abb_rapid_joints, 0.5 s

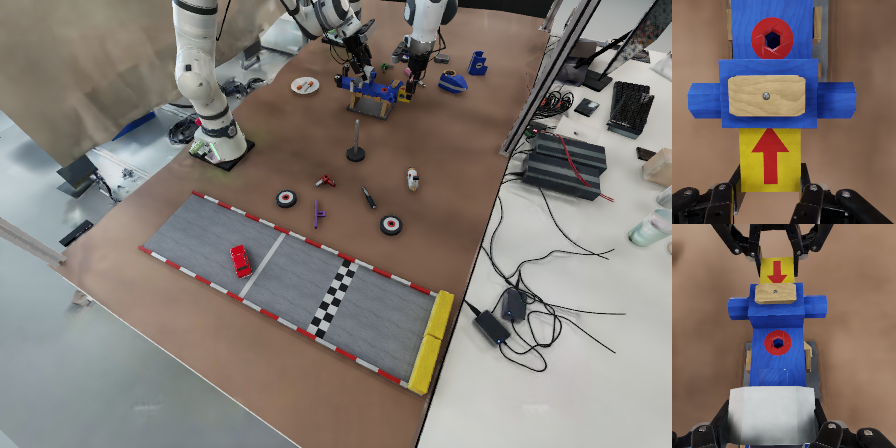R joints 41 21 22 -118 -58 140 103, 354 12 155, 51 4 -86, 7 -100 0, 66. L joints -22 51 -30 -74 25 118 122, 548 24 117, -2 -1 -100, -7 100 -1, 45. Camera 846 -1128 869, -28 48 -83, 87 49 -2
T_ROB_R: MoveAbsJ [41.0,20.9,22.2,-118.1,-58.5,140.1,103.0], vmax, fine, tool0;
T_ROB_R: g_MoveTo 65.5;
T_ROB_L: MoveAbsJ [-22.4,51.3,-30.2,-73.6,24.6,118.3,122.4], vmax, fine, tool0;
T_ROB_L: g_MoveTo 45.1;

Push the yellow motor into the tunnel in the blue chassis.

T_ROB_R: MoveAbsJ [40.4,21.8,21.8,-117.8,-58.4,140.8,102.3], vmax, fine, tool0;
T_ROB_R: g_MoveTo 25.2;
T_ROB_L: MoveAbsJ [-22.0,49.7,-31.8,-77.6,23.7,118.1,122.6], vmax, fine, tool0;
T_ROB_L: g_MoveTo 5.7;
